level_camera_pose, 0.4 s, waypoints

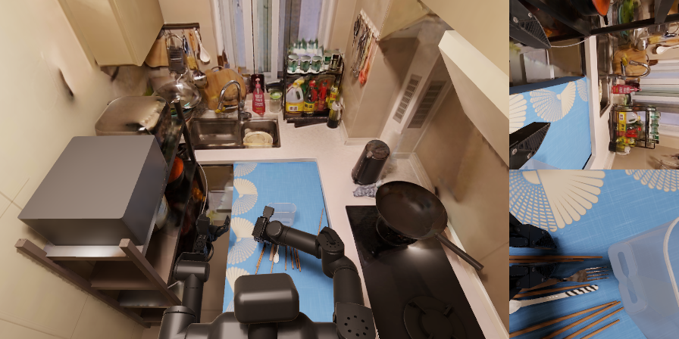R 22 1289 626, 7 97 22, 94 1 -34, 23. L -214 1116 694, 16 28 94, 99 -1 -17, 108. Camera 1306, -2 75 66, 100 3 0
R505822407507597522594501466023 L447779424516528594599499483108

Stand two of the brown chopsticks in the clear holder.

R505823406507597522594501466000
